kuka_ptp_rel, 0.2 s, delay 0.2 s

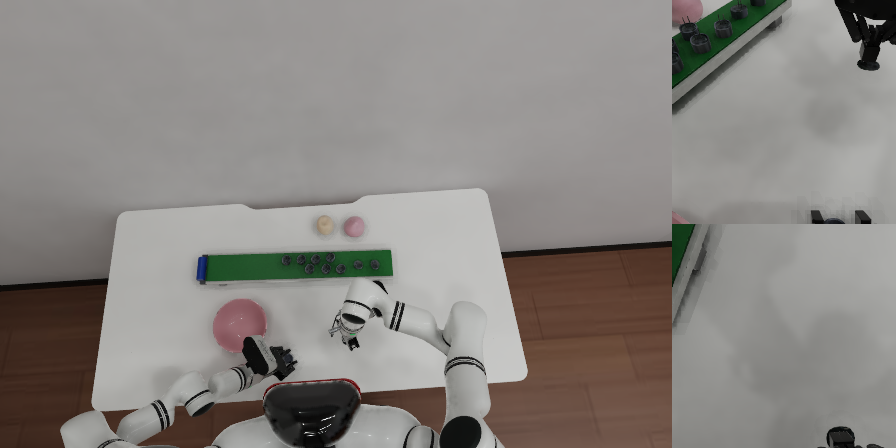R joints 52 106 -133 -84 55 86 137, 259 -71 76, -4 8 -100, -93 -37 1, 1. L joints -9 -88 154 95 -32 -19 2, 225 89 25, 28 -54 -79, -88 -47 0, 30. Camera 65 -43 1296, 40 -2 -92, -8 -100 -1

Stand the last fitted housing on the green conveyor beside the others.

R: PTP_REL {A1 0.41, A2 2.81, A3 2.84, A4 1.84, A5 -1.80, A6 1.88, A7 12.19}
R: GRIP(0.0)
L: PTP_REL {A1 -1.18, A2 -1.80, A3 5.04, A4 -9.36, A5 1.00, A6 13.76, A7 -2.91}
L: GRIP(29.1)
